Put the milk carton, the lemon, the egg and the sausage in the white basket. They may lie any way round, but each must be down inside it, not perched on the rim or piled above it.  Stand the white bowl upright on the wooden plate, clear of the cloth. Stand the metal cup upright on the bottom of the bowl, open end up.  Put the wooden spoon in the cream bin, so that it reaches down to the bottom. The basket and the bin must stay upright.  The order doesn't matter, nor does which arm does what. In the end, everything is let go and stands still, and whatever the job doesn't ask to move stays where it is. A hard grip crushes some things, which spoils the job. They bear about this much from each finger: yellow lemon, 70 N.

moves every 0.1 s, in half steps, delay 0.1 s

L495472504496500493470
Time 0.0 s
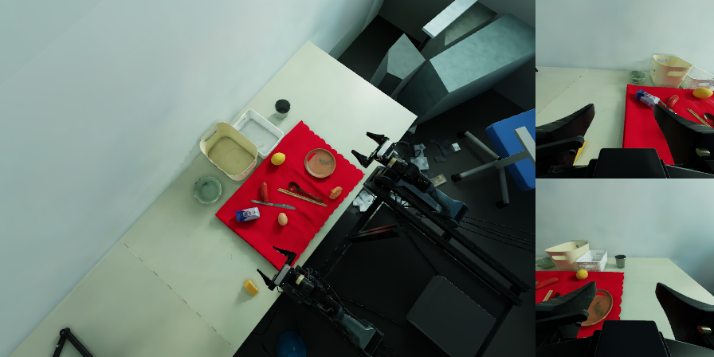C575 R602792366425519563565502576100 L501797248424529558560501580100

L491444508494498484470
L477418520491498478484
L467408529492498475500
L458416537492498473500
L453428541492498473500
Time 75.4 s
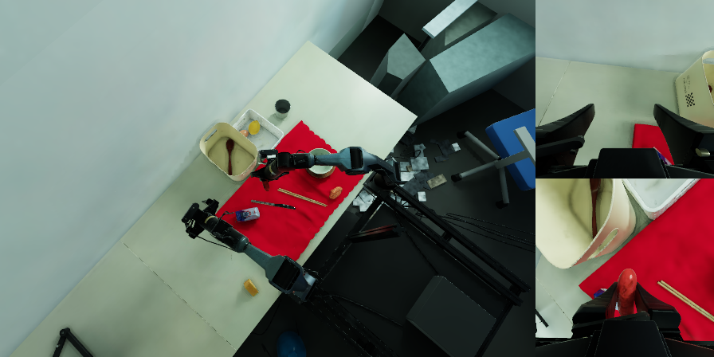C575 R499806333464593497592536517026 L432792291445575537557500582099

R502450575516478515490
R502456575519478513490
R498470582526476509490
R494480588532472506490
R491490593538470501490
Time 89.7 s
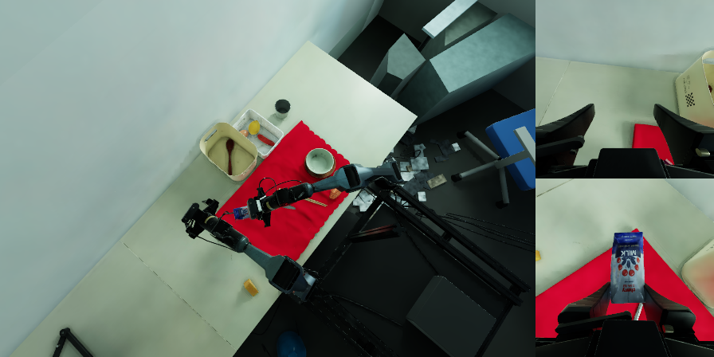C575 R488813297448585488480501598047 L432792291445575537557500582099

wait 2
R504480520
R510460536500502497490
R518438554
R523426562
R529422563499502498490
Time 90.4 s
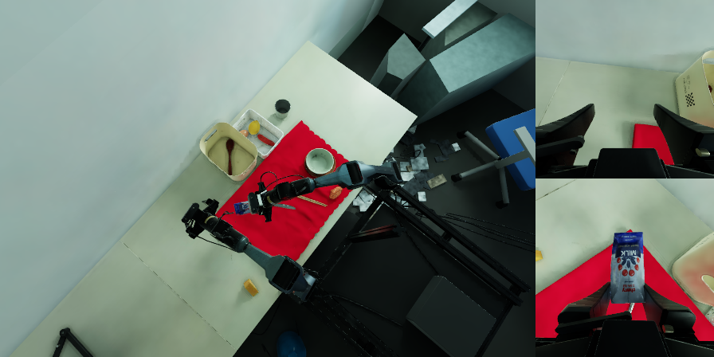C575 R490806303449585489481501598047 L432792291445575537557500582099

R534426560
R536438559498502494490
R535448557498504494490
R533458562495508494490
R530462564493512495490
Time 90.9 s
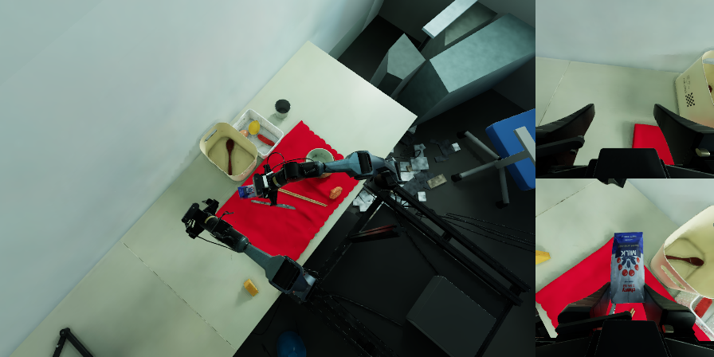C575 R495790316449585489484503599047 L432792291445575537557500582099

R527472570492518494490
R525480574492522494490
R522490579491528492490
R520496581488534492490
R518504580488538492490
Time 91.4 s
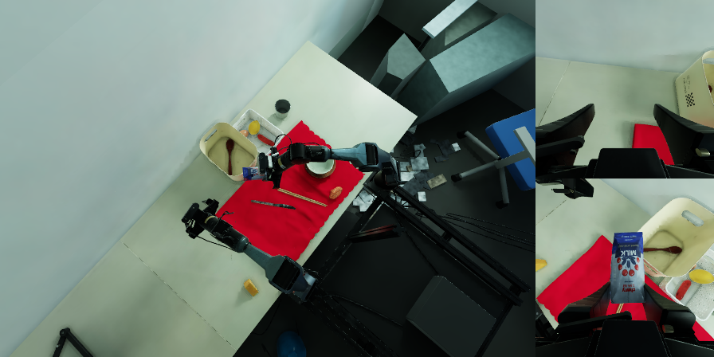C575 R500783332449586492498508600047 L432792291445575537557500582099

R516510582486540493490
R513514582486540493490
R515518583488542495490
R515518583488542495490
R515520583488542495490
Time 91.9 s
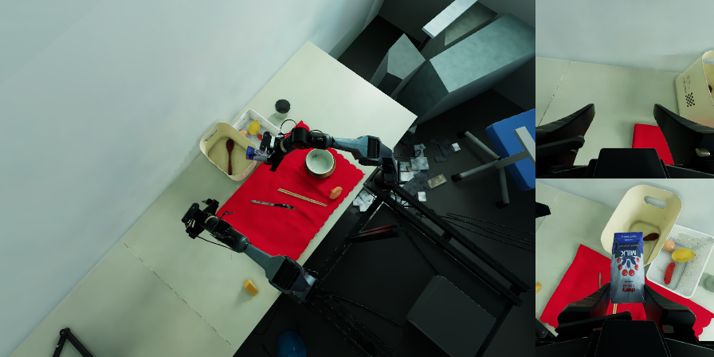C575 R503784349451587498526517595047 L432792291445575537557500582099

R513520587489540496490
R514524589489538496490
R513528587486534496490
R513534584486530496490
R501550574485514498490
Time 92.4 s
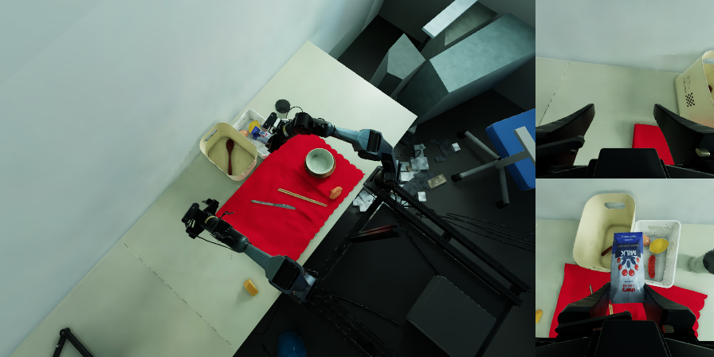C575 R507785367452588504551524583047 L432792291445575537557500582099

R488560562482502500490
R476576540483494499490
R470586524486494496490
R471592510491494492490
R473594500492496491490
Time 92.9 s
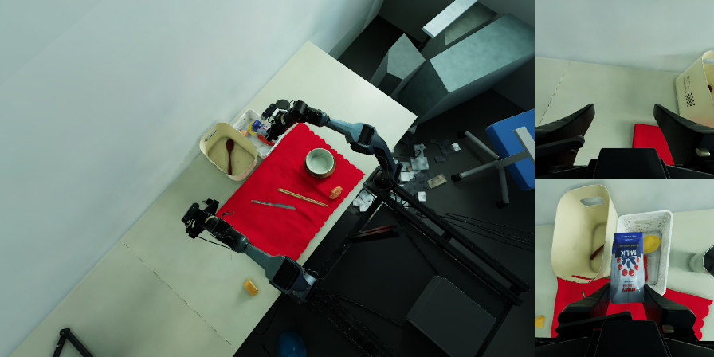C575 R506797378454589496554531578047 L432792291445575537557500582099

R477592499494498490490
R479588497496498490490
R483564496498498494490
R485556495499498496490
R485548495499500496490
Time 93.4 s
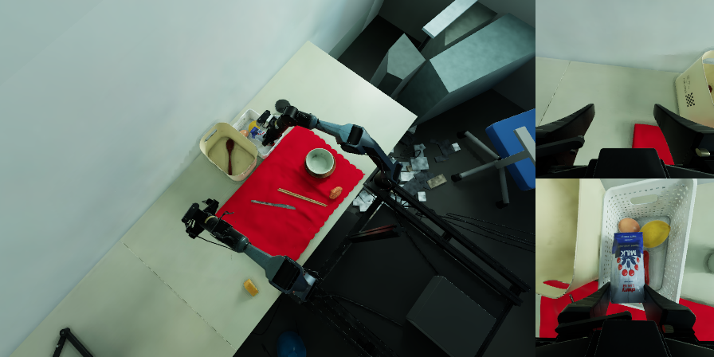C575 R503813378461592492555531577047 L432792291445575537557500582099

R485548495
R486546493
R489536494
R491532492500498497490
R493532492
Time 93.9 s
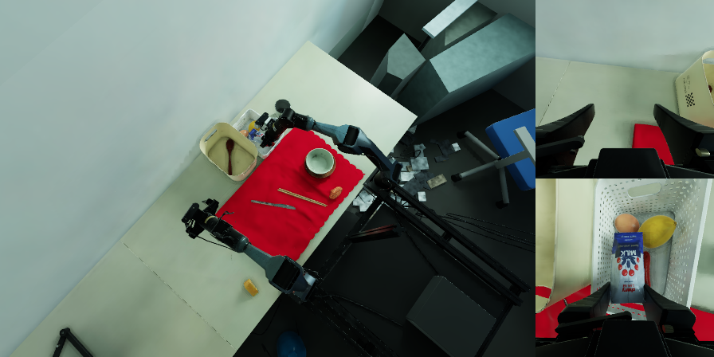C575 R502819379462592492556530577047 L432792291445575537557500582099

R493536492
R493534492
R492534494499500496490
R493534492
R496528493
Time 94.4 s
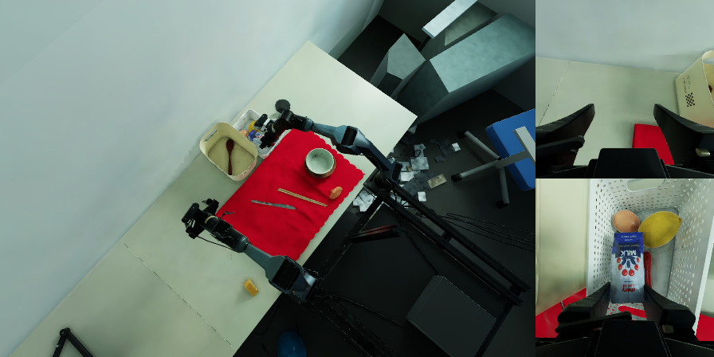C575 R501822379462592491556530577047 L432792291445575537557500582099

R499520493
R499516493
R499514493
R502514493
R502510496
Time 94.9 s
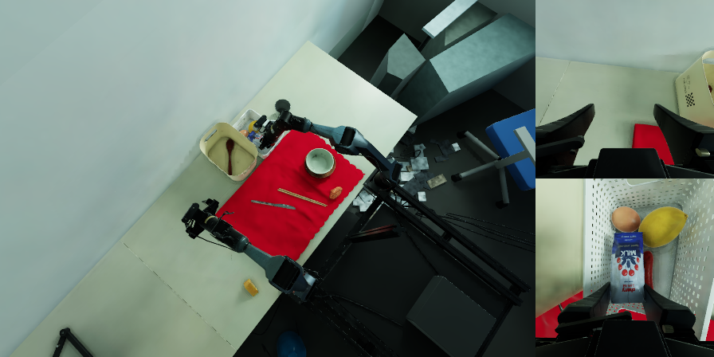C575 R500824378463593491557530577047 L432792291445575537557500582099

R502506499
hold
hold
hold
hold
R500500500500500500514
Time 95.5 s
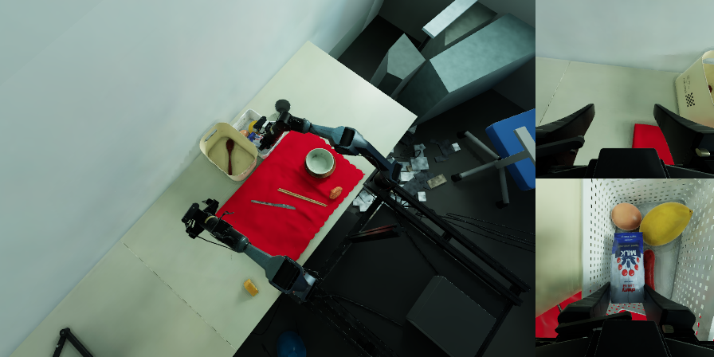C575 R500825377464593491557530577047 L432792291445575537557500582099

R500500500500500500513
R500500500500500500510
hold
hold
hold
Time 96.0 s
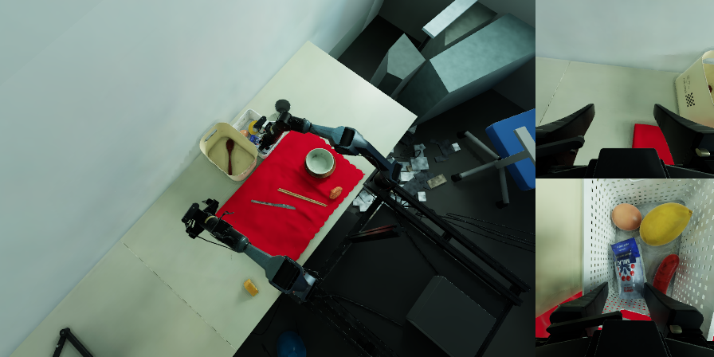C575 R500825377464593491557530577059 L432792291445575537557500582099

R504484499
R508466501
R515440511504498505500
R521420521507498508500
R527422537511496509500
